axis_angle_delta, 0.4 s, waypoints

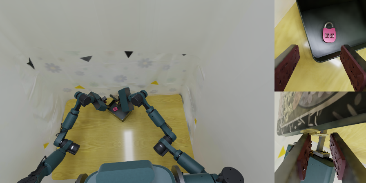R 526 82 177, 19 65 -74, -92 -15 -37, 19. L 553 170 102, 14 -45 -88, -84 -52 13, 44. Camera 63 -34 1166, 48 -3 -88, -8 -100 -1

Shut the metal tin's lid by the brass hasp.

right position: 0.0 0.0 0.0; rotation: -0.31 -0.73 -0.62 0.1; gripper: 1.5
left position: 1.1 4.5 1.2; rotation: 0.82 -0.56 -0.10 3.0; gripper: 4.4
